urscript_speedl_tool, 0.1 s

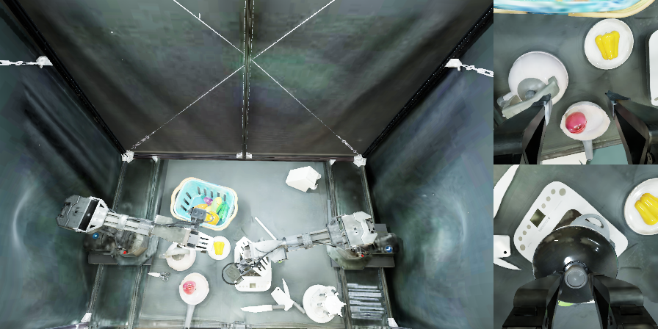R 59 1116 134, 2 100 0, -64 1 77, 27. L -168 1071 179, 2 100 9, 98 0 -21, 57. Camera 1242, 2 90 44, 100 -3 0

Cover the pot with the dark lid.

speedl(in_tool([-0.006, -0.003, 0.003, 0.00, 0.00, 0.00]), a=5) # right
rq_move(226) # right
speedl(in_tool([0.000, 0.000, 0.000, 0.00, 0.00, 0.00]), a=5) # left
rq_move(44) # left
